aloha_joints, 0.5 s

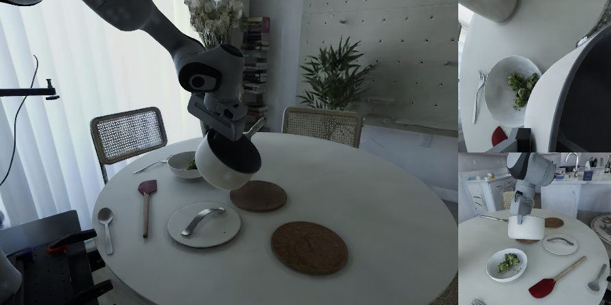R joints 21 27 -14 -107 39 128 6, 619 149 195, -4 40 -92, 37 -85 -38, 9. Camera 189 -600 484, 51 77 -38, 83 -56 -1
[0.369, 0.471, -0.239, -1.869, 0.680, 2.235, 0.098, 0.11]

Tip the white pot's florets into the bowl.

[0.499, 0.589, -0.370, -1.867, 0.392, 2.540, 0.142, 0.00]
